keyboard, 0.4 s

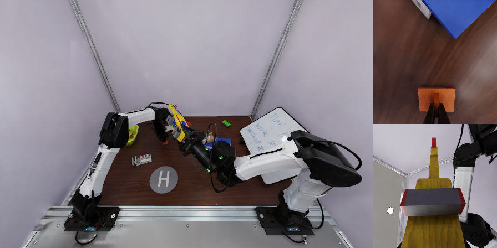R -25 341 383, -64 -29 71, -46 89 -5, 44. L -160 630 605, 9 99 5, 47 0 -88, 4. Camera 651, 0 63 78, 100 1 0

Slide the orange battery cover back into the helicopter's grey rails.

R> x44 L> a2 r24 s1 x2
